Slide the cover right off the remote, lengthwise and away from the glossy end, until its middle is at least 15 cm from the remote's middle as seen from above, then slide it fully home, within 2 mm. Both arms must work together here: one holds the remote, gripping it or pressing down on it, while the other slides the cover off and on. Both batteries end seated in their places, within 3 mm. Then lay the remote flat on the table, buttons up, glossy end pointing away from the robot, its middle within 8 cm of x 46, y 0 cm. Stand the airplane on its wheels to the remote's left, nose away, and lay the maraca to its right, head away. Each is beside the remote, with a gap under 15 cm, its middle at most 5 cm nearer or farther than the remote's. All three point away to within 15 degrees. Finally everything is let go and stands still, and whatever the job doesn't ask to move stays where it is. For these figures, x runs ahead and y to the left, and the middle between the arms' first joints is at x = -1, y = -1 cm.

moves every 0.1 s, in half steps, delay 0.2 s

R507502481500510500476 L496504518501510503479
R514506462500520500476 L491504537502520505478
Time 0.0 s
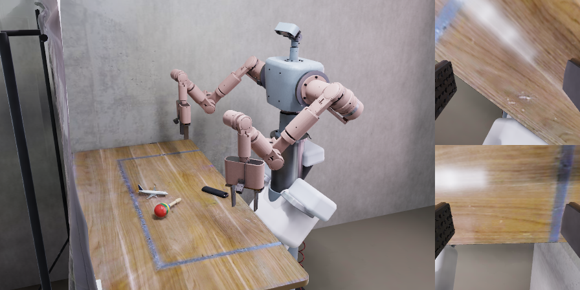C520 R454687792501600502468498595082e489653823 L526691595503600499411503546082e558657632

R526508422500536500489 L481510570504540508490
R536512394499552502500e515512418 L473516599505558510500
R544514373497556501500e522510404 L460520615506566513500
R542514371497558501500 L449520618505568515500
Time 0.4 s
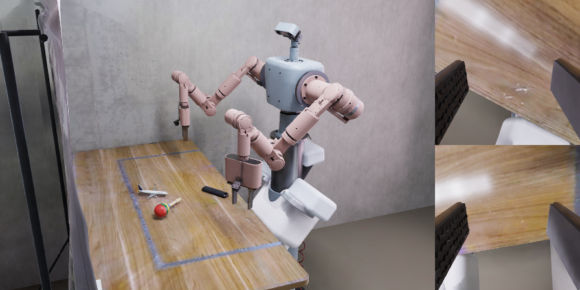C520 R458688779500600502497498600059e491655812 L523693607498600501428498569062e560660637

R545512365498560499500 L449520622505570517500e527526527
R547512364498560499500 L454520626503570516500e529528513
R546512368497560501500 L466520624500570517500
R548512366497560501500e557486395 L472518626498570518500
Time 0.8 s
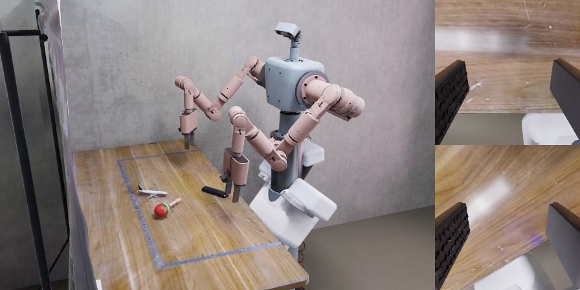C520 R465691753500600501543499590058e499656790 L513697632490599508473490596062e565665645

R547512370498558499500e552478408 L480518627498568518500
R544512378498554499500 L484518628497568520500e529526479
R533506410498538499500 L491518618494566521500e526526458
R525504437500524500500 L501520603493564521500
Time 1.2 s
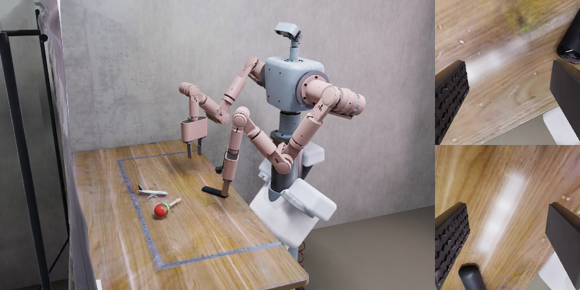C520 R473694727499600500579500561058e508653772 L507701659481597514525491596062e571670647

R513502471500512500500e493490495 L503514575495544515500
R508500490e477498515 L503508550497528509500e501504467
L502502524501514504500e495498466
hold
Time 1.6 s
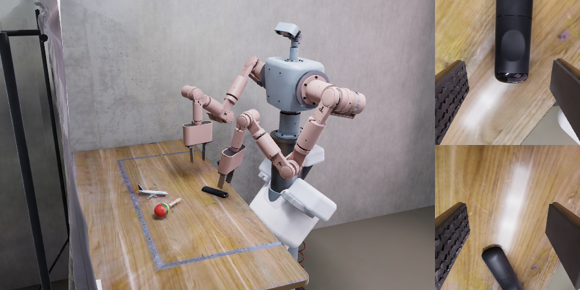C520 R476694719499600499585501553058e512650765 L508705675477596517557499582062e575673642

L496494499
L496494501
L496494501
L497496501
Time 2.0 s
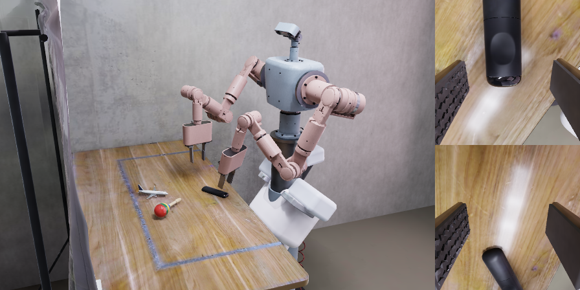C520 R476694720499600500585501553058e511650766 L508705676477596518559499580062e575673639

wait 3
L496510499
L492520499
L489538500
L489550500498498499500e511506464
L494550498e511506459
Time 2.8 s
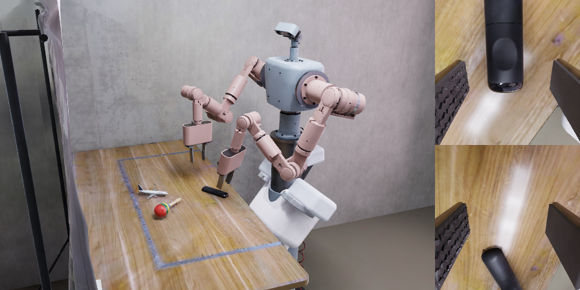C520 R476694719499600500585501553058e511650766 L506708676476595519559499580062e575673638

L498546495
L501532498500500500494
L503522499500500500494
L502510501500500500472
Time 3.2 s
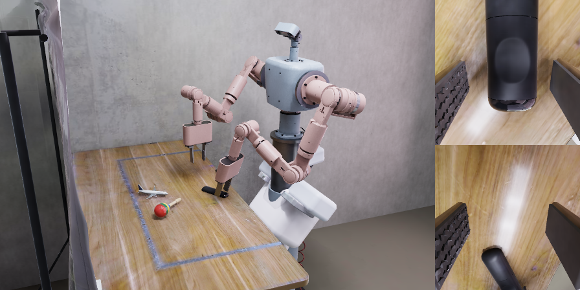C520 R476694719499600500585501553058e511650766 L505717676476595518558500581059e577674633

L502504501500500500473e500498489
L500502500500500500488e497498490
L501502498500500500490
L501500498500500500490
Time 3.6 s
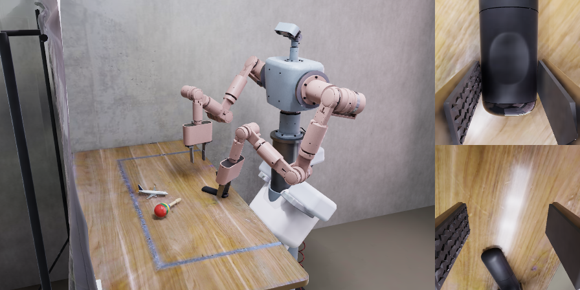C520 R476694719499600500585501553058e511650766 L505718676475595518558500581041e578675632

L501500498500500500490
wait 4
L499492504500502500490
L496484505
L483474524500516500490
Re479496516 L472466543500530500490
R510506484e483494511 L457482561500540500490
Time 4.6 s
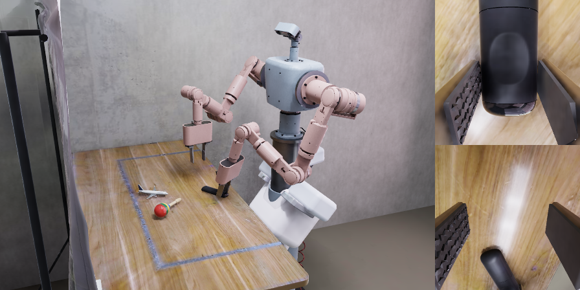C520 R476694719499600500585501553058e510650767 L505716677477596518562500578041e575672632

R514514473 L449502571499546502490e431448503
R528530457 L461518556502534501490e449460499
R533544450 L472528537500524500490
R525540466e502502501 L486524516500512500490
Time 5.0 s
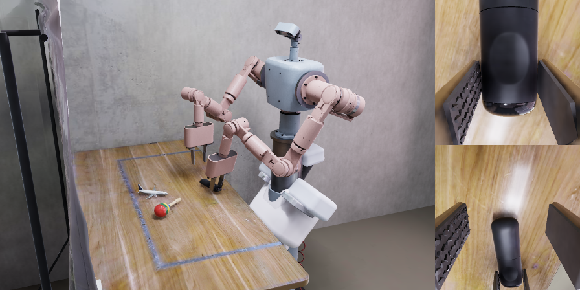C520 R479697715499600500585501553058e510649767 L496716689483595525582500557041e565666633

R514530484e486502514 L495510507
R503516499 L499504502
R502506501
hold
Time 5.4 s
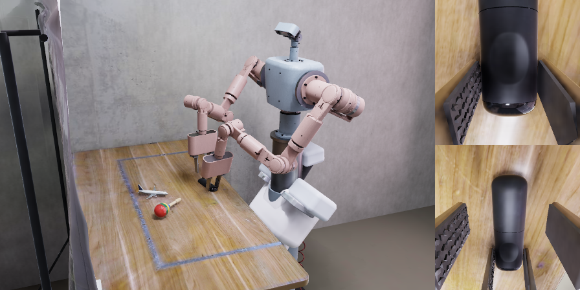C520 R482704710500600500585500553058e511650766 L494718693484595527585500553041e562663634

L503504499
L503504499
hold
hold
hold
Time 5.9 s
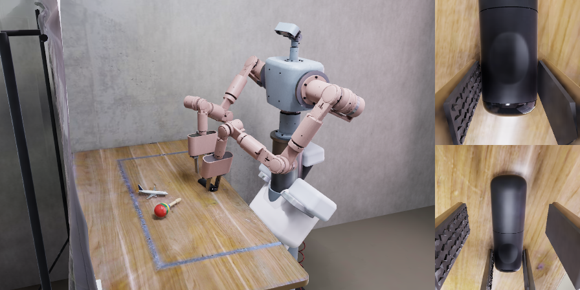C520 R482704710500600500585500553058e511650767 L494718693484595527585500553041e562663634

hold
R500510500 L503500499
R501520498
R501538498
R503550497e494510517
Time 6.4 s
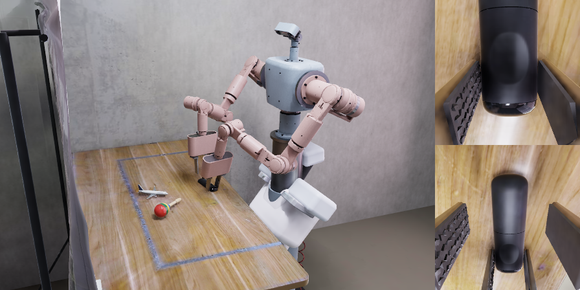C520 R482705710500600500585501553058e511651768 L494718693484595527585500553041e562663634

R504550499e491508520
R499544502
R500530500500502500492
R502518501500502500492
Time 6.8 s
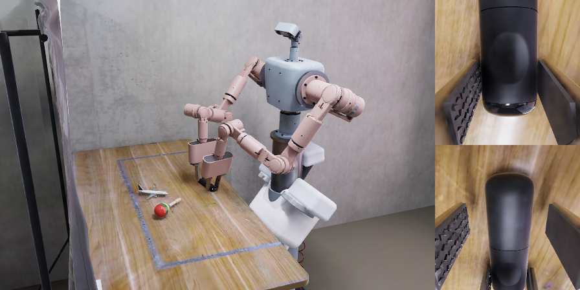C520 R482715709499600500585501553058e511653770 L494718693484595527585500553041e562663634

R502508501500500500477
R499502502500500500480e490494505 Le496496492
R498500499500500500491e488494504 Le496496492
R497500501500500500492
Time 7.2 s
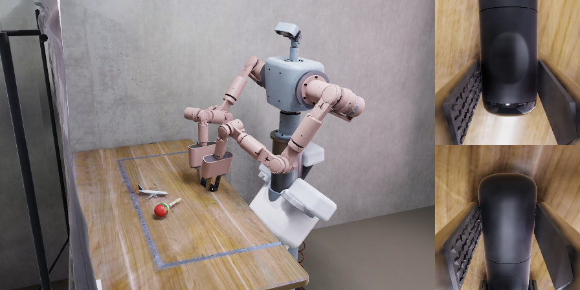C520 R483717709500600500585501552040e511654771 L493718693483595527585500553041e562663634

R499500502500500500492
hold
hold
hold
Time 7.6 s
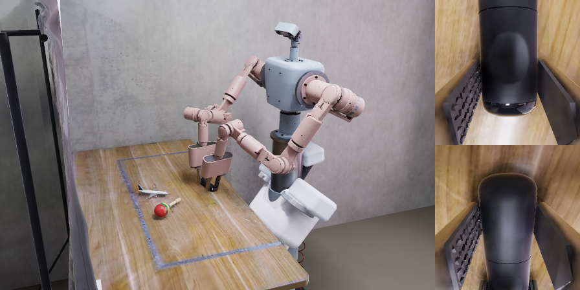C520 R483717709500600499585500552040e510653771 L493718693483595527585500553041e561663633

hold
R497500503
R495500507
R490500516
R486500522
R480498533e474502531
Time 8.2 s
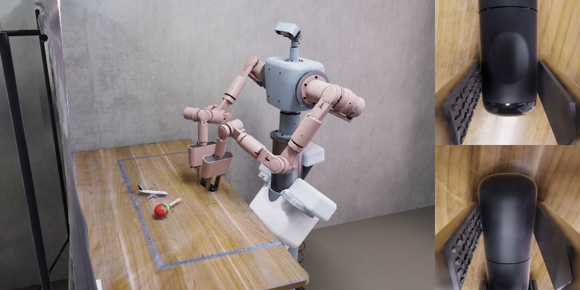C520 R482717710500600499585501553039e509654773 L493718693483595527585500553041e561663633

R478496539e470500536
R462490559
R455486573
R445486587
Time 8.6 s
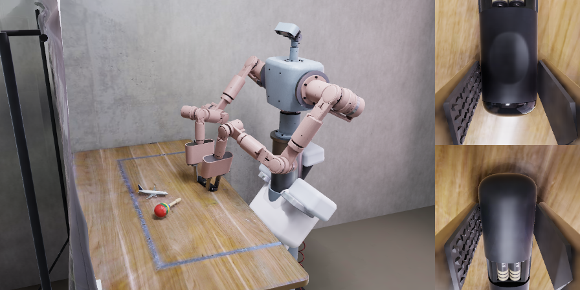C520 R477716719500600499585501553039e504655780 L493718693483595527585500553041e561663633

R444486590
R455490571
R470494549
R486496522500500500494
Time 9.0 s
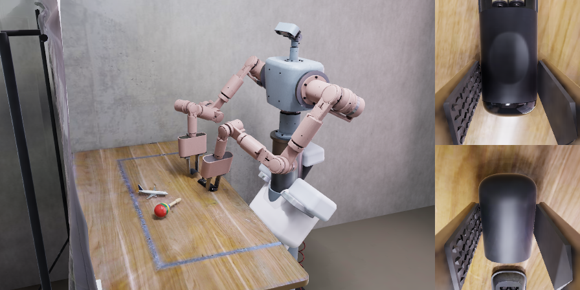C520 R466713735499600500585501552038e499656791 L493718693483595527585500553041e561663633

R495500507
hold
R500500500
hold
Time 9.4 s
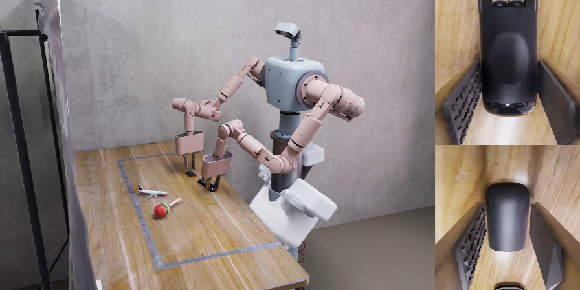C520 R465713738499600500585501552032e497656794 L493718693483595527585500553041e561663633

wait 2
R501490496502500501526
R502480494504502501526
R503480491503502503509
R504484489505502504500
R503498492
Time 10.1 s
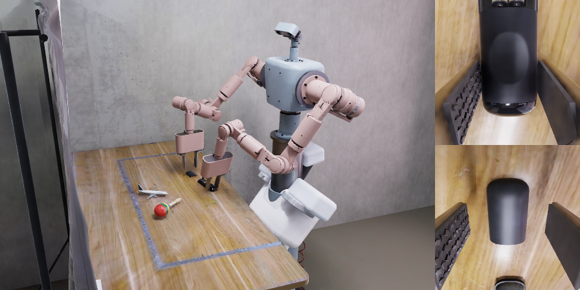C520 R465710737499600501586501552058e497655793 L493718693483595527585500553041e561663633

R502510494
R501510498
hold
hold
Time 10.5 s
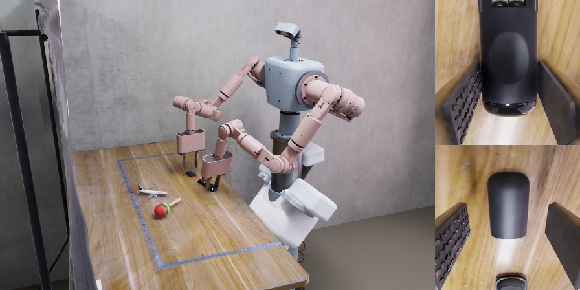C520 R466711736498600503586500551058e497654791 L493718693483595527585500553041e561663633

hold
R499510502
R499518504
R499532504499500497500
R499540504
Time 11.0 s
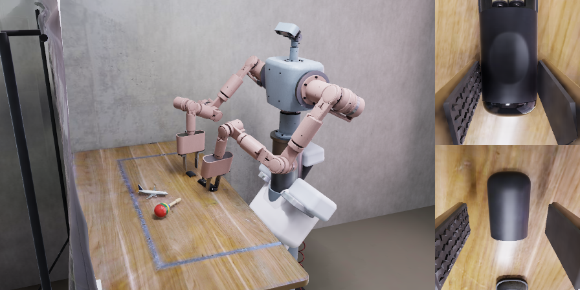C520 R466712736498600503586501551058e498655791 L493718693483595527585500553041e561663633

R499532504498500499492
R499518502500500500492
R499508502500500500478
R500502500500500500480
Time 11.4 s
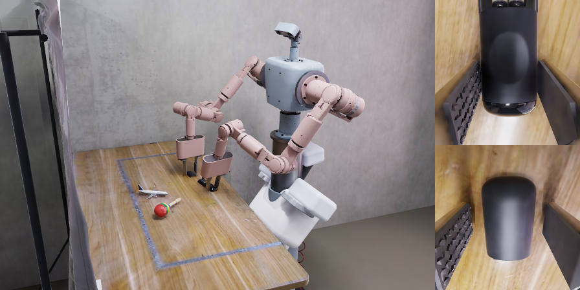C520 R465719736498600502586500551051e499657793 L493718693483595527585500553041e561663633

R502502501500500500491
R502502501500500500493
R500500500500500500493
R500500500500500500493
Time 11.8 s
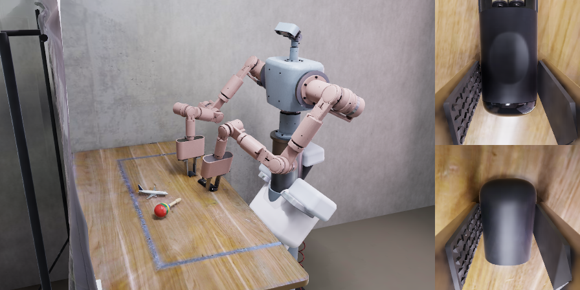C520 R465719736498600502586500551039e499657793 L493718693483595527585500553041e561663633

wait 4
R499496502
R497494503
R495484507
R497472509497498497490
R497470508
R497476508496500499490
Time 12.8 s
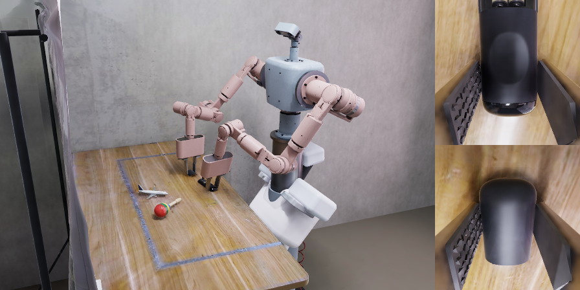C520 R465716737499600501585500552039e498657794 L493718693483595527585500553041e561663633

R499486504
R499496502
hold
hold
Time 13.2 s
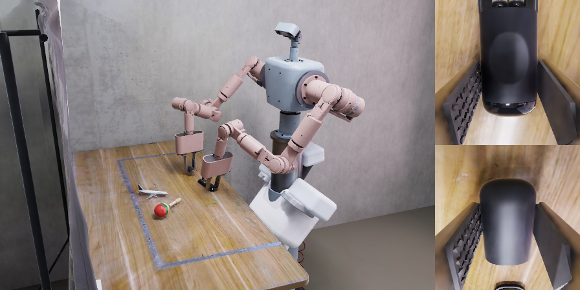C520 R464713738500600500585501552039e497656794 L493718693483595527585500553041e561663633

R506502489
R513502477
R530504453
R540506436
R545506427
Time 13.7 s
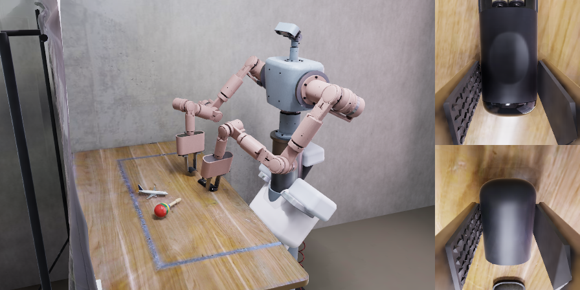C520 R467713734500600500586500552039e499656791 L493718693483595527585500553041e561663633

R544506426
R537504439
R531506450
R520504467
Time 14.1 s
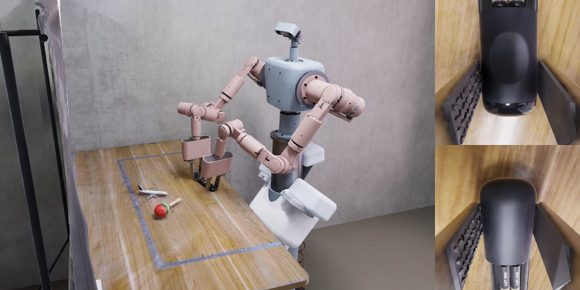C520 R476715720500600500585500552038e503654781 L493718693483595527585500553041e561663633

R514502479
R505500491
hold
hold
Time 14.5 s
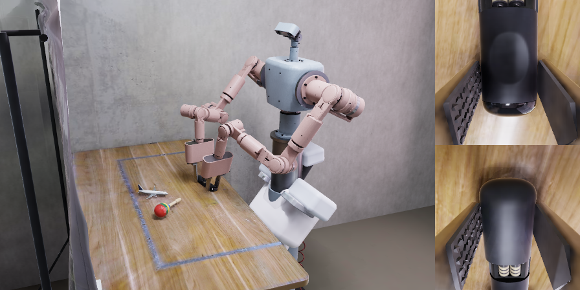C520 R479715715500600500585500552038e505654777 L493718693483595527585500553041e561663633

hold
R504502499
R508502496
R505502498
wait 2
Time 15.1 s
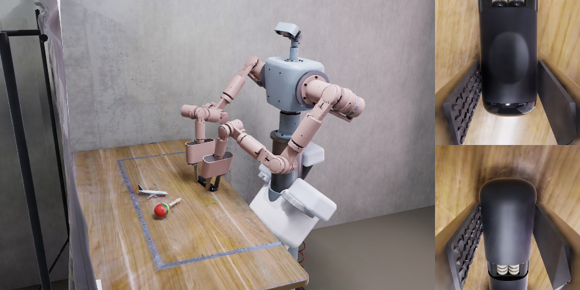C520 R479716715500600500585500552038e506654777 L493718693483595527585500553041e561663633

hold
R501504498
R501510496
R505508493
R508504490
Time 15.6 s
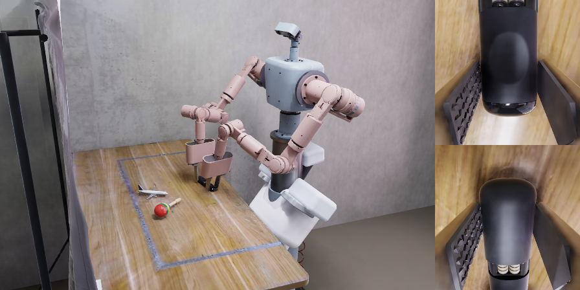C520 R479716714500600499585500552038e506654776 L493718693483595527585500553041e561663633

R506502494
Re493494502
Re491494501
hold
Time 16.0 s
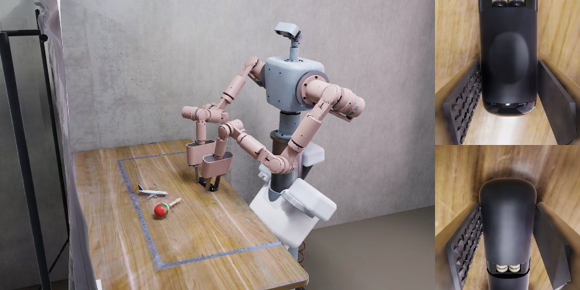C520 R481717713500600499585501552038e506653776 L493718693483595527585500553041e561663633

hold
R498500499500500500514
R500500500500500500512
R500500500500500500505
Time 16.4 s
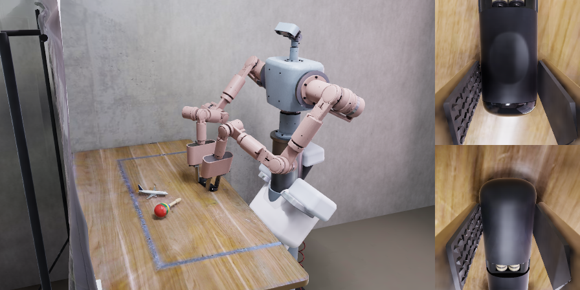C520 R481717713500600500585500552045e506653776 L493718693483595527585500553041e561663633

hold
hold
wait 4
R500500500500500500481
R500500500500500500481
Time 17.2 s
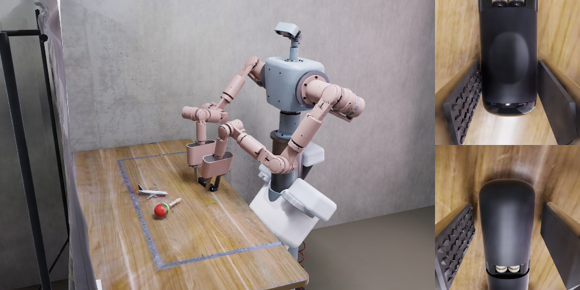C520 R481717713500600500585500552050e506653776 L493718693483595527585500553041e561663633

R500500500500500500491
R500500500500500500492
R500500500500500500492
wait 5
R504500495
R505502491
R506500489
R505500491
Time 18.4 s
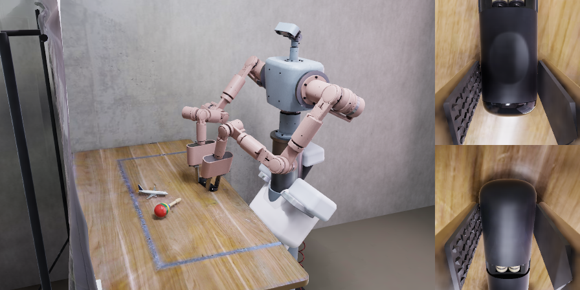C520 R481717712500600500585500552039e506653776 L493718693483595527585500553041e561663633

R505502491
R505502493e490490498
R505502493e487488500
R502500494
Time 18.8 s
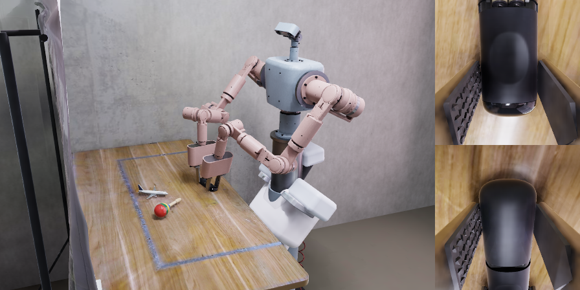C520 R482717711500600500585500552039e506652774 L493718693483595527585500553041e561663633

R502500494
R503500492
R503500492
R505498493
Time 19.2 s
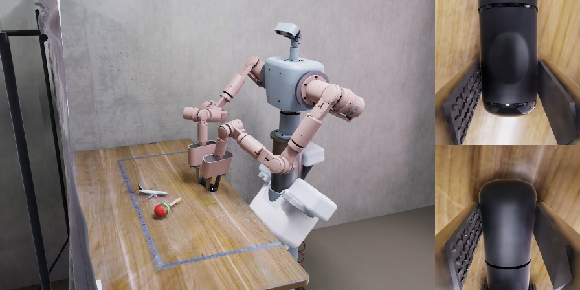C520 R482717710500600500585500552039e505651774 L493718693483595527585500553041e561663633

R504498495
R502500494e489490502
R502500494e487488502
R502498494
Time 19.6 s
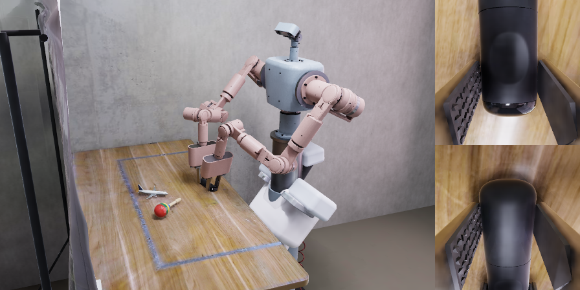C520 R482717710499600501585500552039e505650774 L493718692483595527585500553041e561663633

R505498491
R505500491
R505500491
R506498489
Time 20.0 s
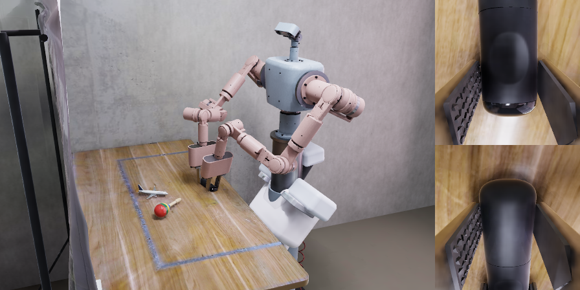C520 R483717710499600501585500552039e503649774 L494718692484595526585500553041e561663633

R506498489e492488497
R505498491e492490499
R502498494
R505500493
